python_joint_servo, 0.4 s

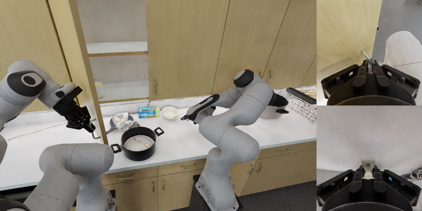R joints -62 58 43 -132 -22 197 88, 599 -336 62, 58 38 -72, -50 86 5, 17. L joints -9 -80 28 -160 -9 73 53, 124 265 446, -17 -57 -80, -96 28 1, 8. Camera -451 86 889, 83 -16 -53, -19 -98 0
right.servo_j([-1.080, 1.012, 0.751, -2.301, -0.388, 3.440, 1.528])
right.gripper.move(0.017)
left.servo_j([-0.162, -1.397, 0.497, -2.786, -0.148, 1.279, 0.925])
left.gripper.move(0.008)

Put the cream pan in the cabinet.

right.servo_j([-1.291, 0.844, 0.895, -2.555, -0.482, 3.386, 1.533])
right.gripper.move(0.000)
left.servo_j([-0.163, -1.397, 0.502, -2.784, -0.151, 1.289, 0.929])
left.gripper.move(0.000)
